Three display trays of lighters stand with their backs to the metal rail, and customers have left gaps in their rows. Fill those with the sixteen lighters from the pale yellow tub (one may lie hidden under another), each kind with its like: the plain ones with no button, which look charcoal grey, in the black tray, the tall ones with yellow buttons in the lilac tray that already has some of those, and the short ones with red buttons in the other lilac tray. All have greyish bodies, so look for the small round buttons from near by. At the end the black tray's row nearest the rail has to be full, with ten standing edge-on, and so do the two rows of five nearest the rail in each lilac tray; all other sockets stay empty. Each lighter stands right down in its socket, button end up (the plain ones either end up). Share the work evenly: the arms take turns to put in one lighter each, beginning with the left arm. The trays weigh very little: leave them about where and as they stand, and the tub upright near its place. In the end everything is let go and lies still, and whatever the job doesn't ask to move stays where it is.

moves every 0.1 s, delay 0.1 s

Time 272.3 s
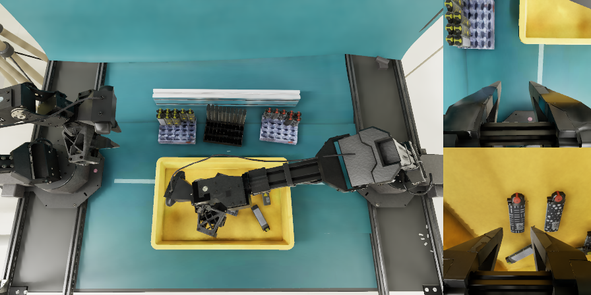C573 R504692266524597490535501594031 L442650304541591500501500400032

R487499503498499497500
R489500503498499497500
R492500503
R492500503499499498500
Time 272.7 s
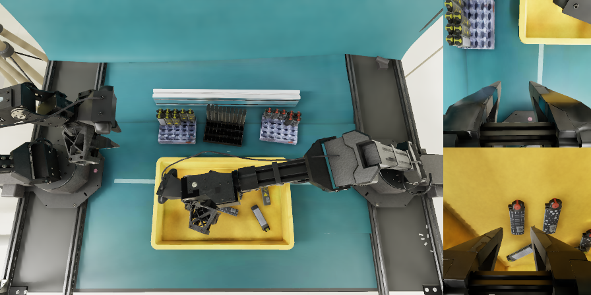C573 R500690267528595489535500594031 L442650304541591500501500400032

R491500503
R491500504499499497500
R491500504498499497500
R493500504
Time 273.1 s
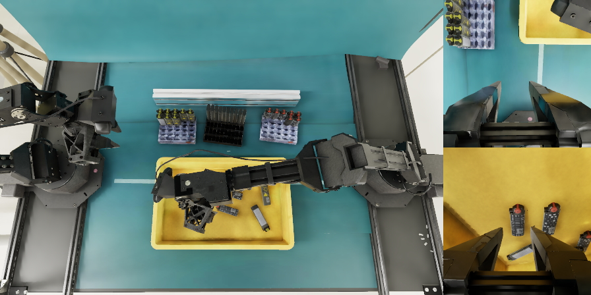C573 R498690268530595489535500594031 L442650304541591500501500400032

R495500502
R497502501
R498502500
R498502500
